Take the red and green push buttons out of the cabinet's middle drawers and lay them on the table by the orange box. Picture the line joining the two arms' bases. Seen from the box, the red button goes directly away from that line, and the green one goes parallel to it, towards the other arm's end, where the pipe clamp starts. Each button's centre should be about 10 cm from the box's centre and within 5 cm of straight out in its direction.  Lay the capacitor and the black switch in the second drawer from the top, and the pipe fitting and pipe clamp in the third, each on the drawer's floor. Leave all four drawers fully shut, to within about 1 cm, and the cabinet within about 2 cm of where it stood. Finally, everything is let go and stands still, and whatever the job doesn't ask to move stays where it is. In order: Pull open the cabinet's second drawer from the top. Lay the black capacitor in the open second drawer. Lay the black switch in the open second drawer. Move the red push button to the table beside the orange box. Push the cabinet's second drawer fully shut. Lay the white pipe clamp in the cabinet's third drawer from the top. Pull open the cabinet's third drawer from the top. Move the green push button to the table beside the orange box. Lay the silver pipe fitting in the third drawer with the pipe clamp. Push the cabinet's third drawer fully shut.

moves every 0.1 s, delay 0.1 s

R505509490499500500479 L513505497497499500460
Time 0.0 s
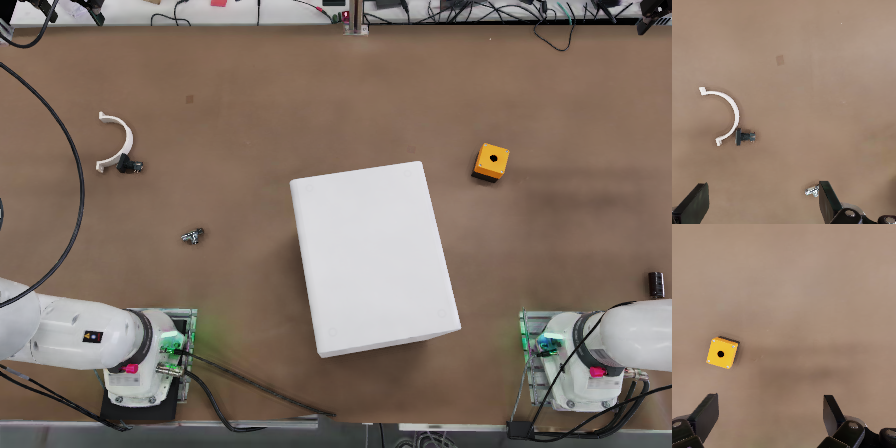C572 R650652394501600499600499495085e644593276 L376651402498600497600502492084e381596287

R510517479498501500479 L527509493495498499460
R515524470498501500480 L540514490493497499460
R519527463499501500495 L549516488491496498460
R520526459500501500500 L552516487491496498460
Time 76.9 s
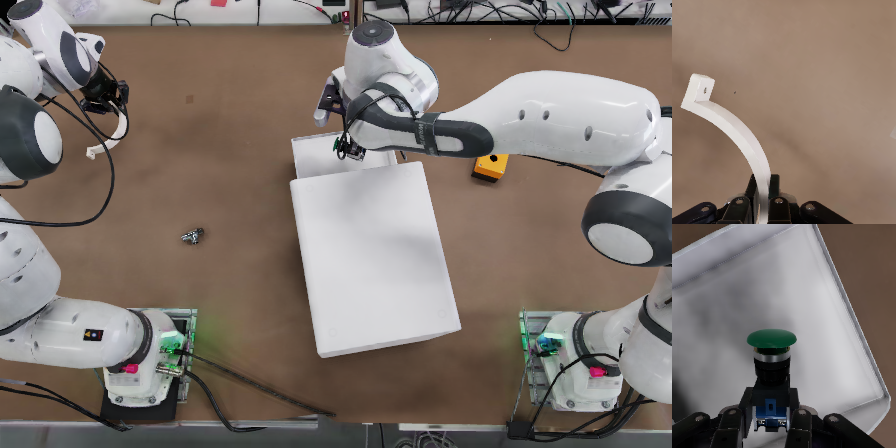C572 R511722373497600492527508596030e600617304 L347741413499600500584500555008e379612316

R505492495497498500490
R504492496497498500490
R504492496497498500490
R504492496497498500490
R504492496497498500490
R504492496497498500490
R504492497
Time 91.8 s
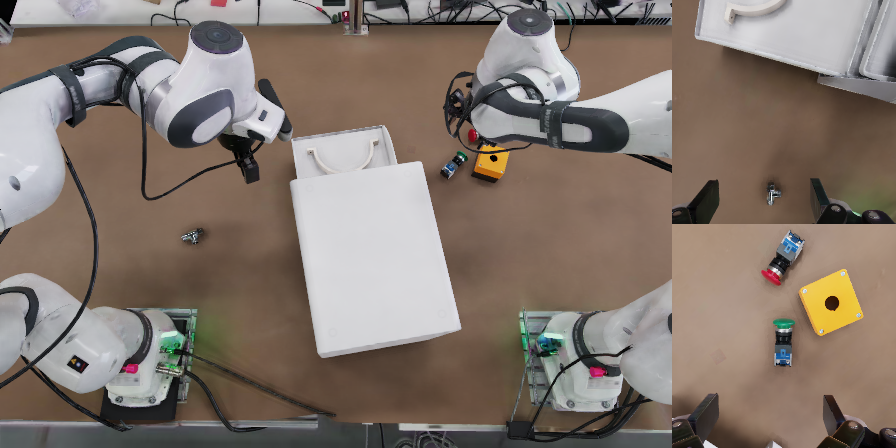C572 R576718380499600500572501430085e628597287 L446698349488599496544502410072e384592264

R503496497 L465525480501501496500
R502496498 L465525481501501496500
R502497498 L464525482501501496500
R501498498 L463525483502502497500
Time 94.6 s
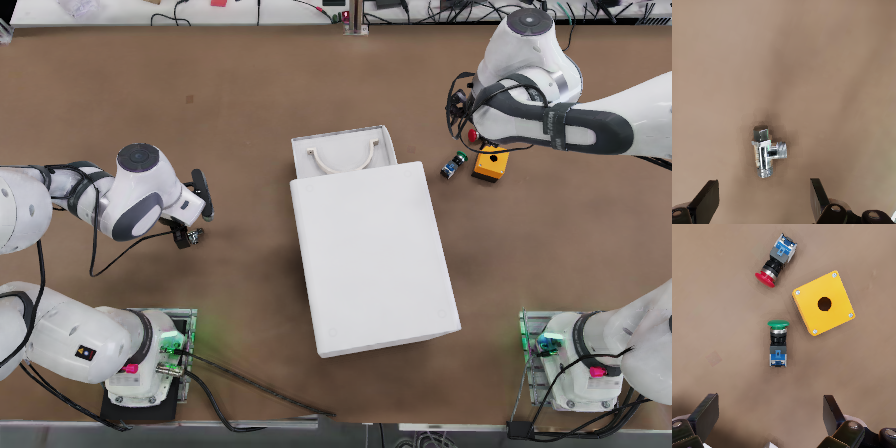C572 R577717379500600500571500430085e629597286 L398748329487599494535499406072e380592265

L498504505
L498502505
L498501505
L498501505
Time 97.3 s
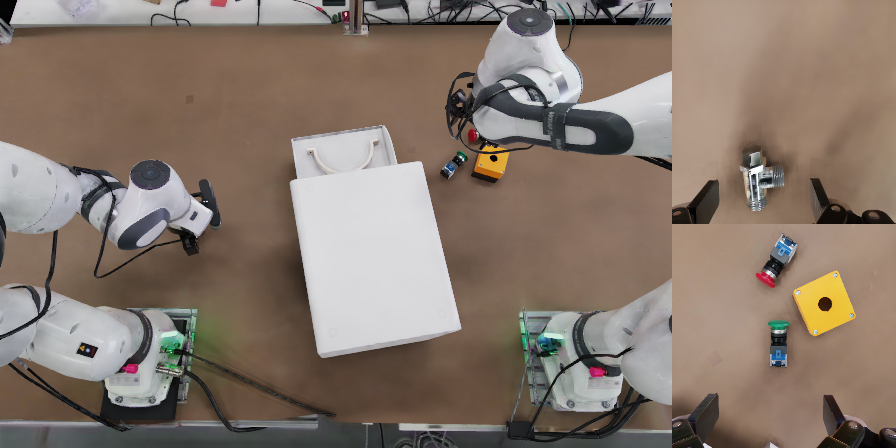C572 R577717379500600500571500430085e629597286 L399760328488599496536501407072e386594280

L500510506
L499505507
L498503507
L497503505
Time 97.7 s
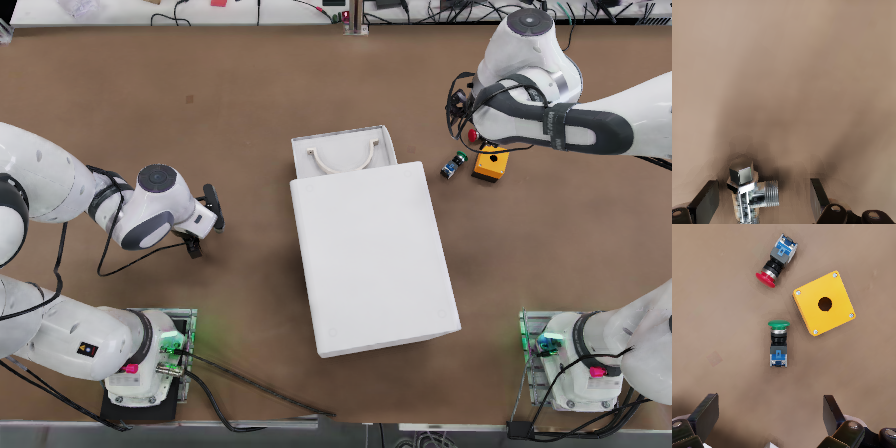C572 R577717379500600500571500430085e629597286 L400764327488599495536500407072e389597288

L497503505
L496502505500500500460
L496501505500500500460
L496501505500500500460
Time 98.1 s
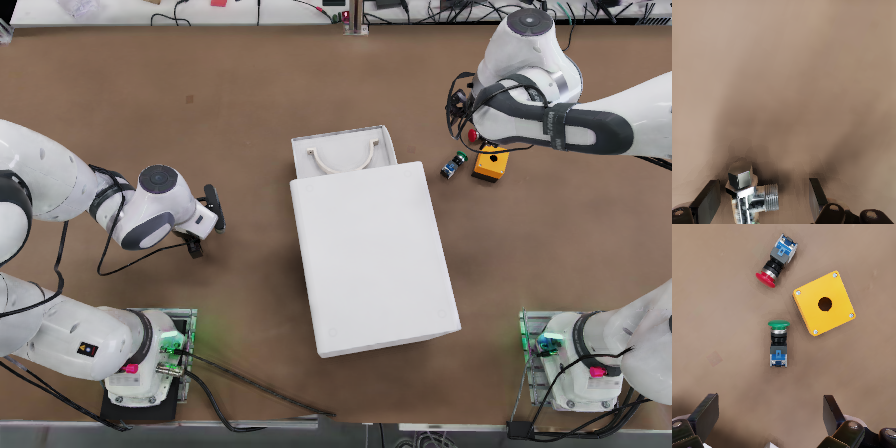C572 R577717379500600500571500430085e629597286 L400765328488599495537500407062e389597289

L496500503500500501460
L496501498499501501462e500500500
L496501498499501501464
L496501498499500501464
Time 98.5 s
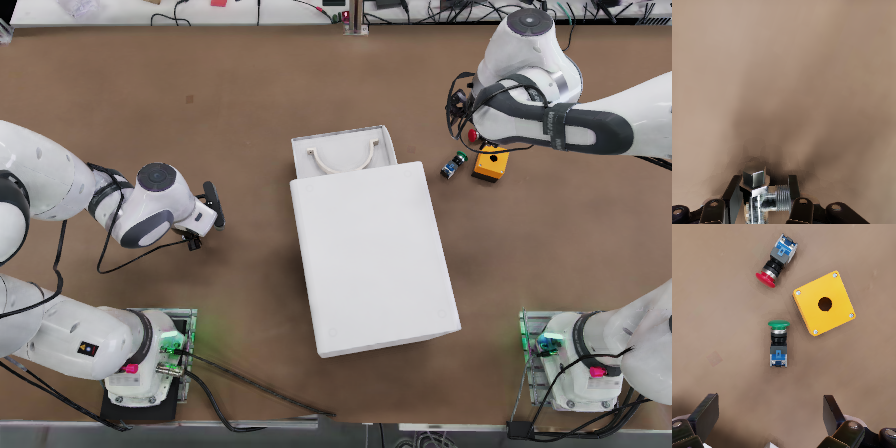C572 R577717379500600500571500430085e629597286 L400764329488599496537501407037e388597288

L495501498499500501464
L496501498
L495501498
L495501498
L496501498
L500485500
L504469501
L508453503
L511438506
L513429507
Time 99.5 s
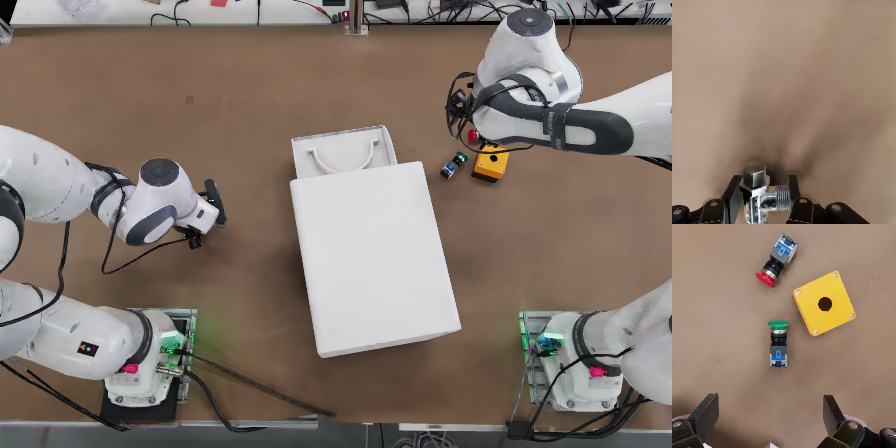C572 R577717379500600500571500430085e629597286 L401761330487599494538500407037e388595283

L515426505
L513443499
L510462495500502497490
L508480492498501497490
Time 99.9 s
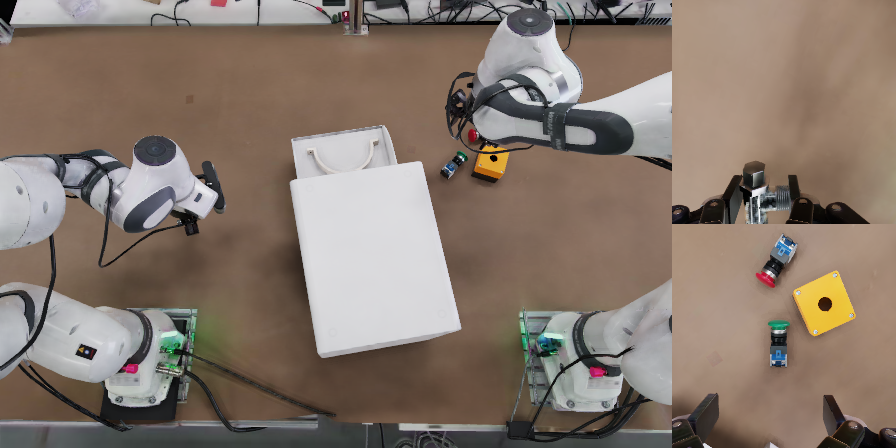C572 R577717379500600500571500430085e629597286 L404744334485599497538503407037e383592266

L506491489497501497490
L506495488497501497490
L506495488497501497490
L506494489497501497490
L506494489497501497490
L506494489497501497490
L506494489497501497490
L506494489497501497490
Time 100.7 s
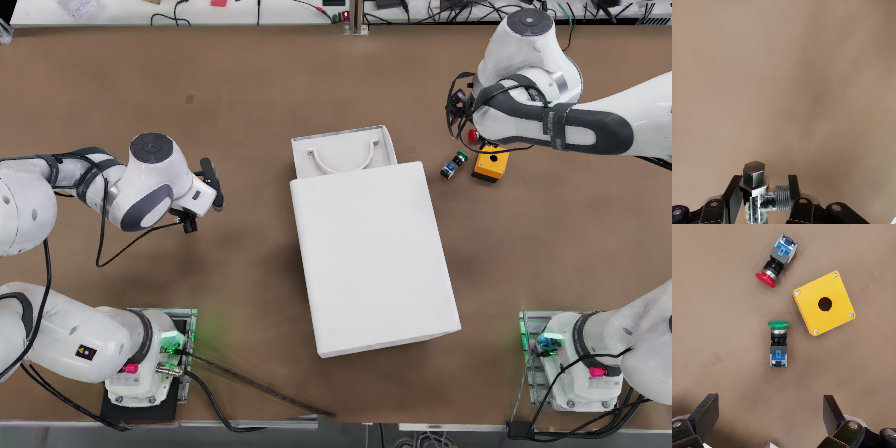C572 R577717379500600500571500430085e629597286 L404742334485599497538503407037e381592262

L505494491498501497490
L504493494
L501494497
L500495498
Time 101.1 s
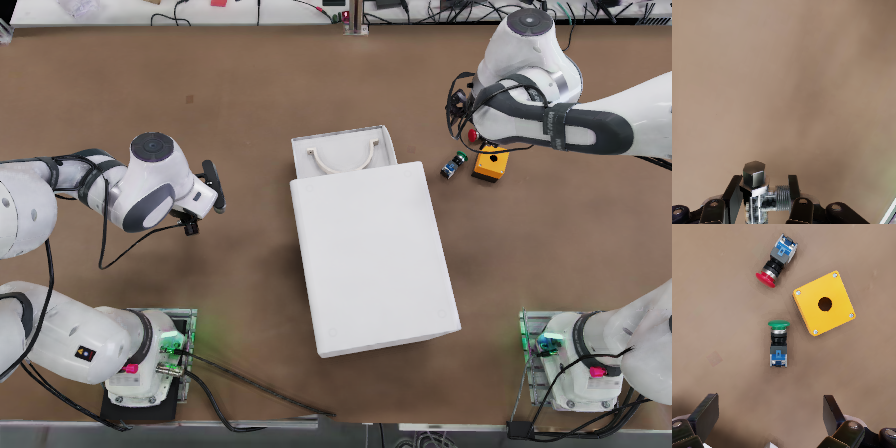C572 R577717379500600500571500430085e629597286 L406742332486599495536500407037e381592261

L499496498
L499496498
L499496498
L499496498
L499496498
L499496498
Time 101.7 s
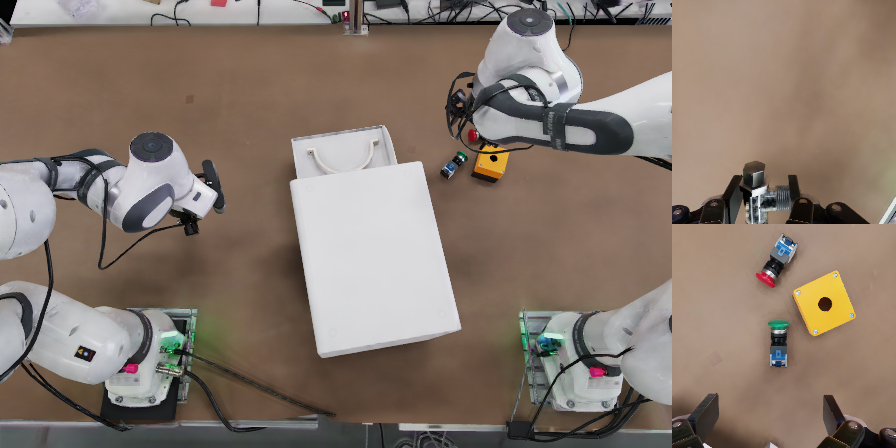C572 R577717379500600500571500430085e629597286 L406741332486599495536500407037e381592260

L499497498
L499497499
hold
hold
